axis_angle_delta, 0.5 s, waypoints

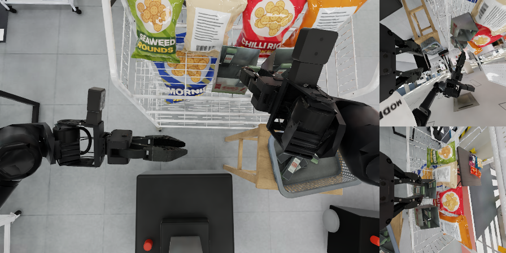R 490 -172 190, 63 2 -77, -9 -99 -10, 29. L 305 8 185, -5 -99 -13, -40 -10 91, 43. Camera 300 6 697, 11 -3 -99, -2 -100 3

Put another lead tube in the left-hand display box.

right position: 0.6 -0.2 0.0; rotation: -0.62 -0.55 0.56 9.2; gripper: 1.7
left position: -1.2 1.4 1.0; rotation: -0.69 0.71 -0.17 11.3; gripper: 4.3
